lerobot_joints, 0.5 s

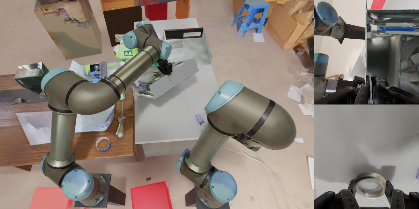R joints 52 -76 143 -175 -66 -52, 484 -373 20, 47 16 -87, -32 95 0, 54. L joints 58 -55 62 -81 -133 25, 543 -98 257, -53 -45 -72, 55 46 -70, 4. Camera -105 -45 1027, 53 2 -85, 1 -100 -2
{"right_j1.pos": 52.0, "right_j2.pos": -75.7, "right_j3.pos": 143.0, "right_j4.pos": -175.5, "right_j5.pos": -65.9, "right_j6.pos": -52.2, "right_grip.pos": 61, "left_j1.pos": 57.6, "left_j2.pos": -55.1, "left_j3.pos": 61.6, "left_j4.pos": -81.0, "left_j5.pos": -132.6, "left_j6.pos": 24.7, "left_grip.pos": 5}

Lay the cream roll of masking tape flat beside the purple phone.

{"right_j1.pos": 51.7, "right_j2.pos": -75.1, "right_j3.pos": 143.1, "right_j4.pos": -176.1, "right_j5.pos": -65.8, "right_j6.pos": -52.4, "right_grip.pos": 22, "left_j1.pos": 57.6, "left_j2.pos": -55.1, "left_j3.pos": 61.6, "left_j4.pos": -81.0, "left_j5.pos": -132.6, "left_j6.pos": 24.7, "left_grip.pos": 1}
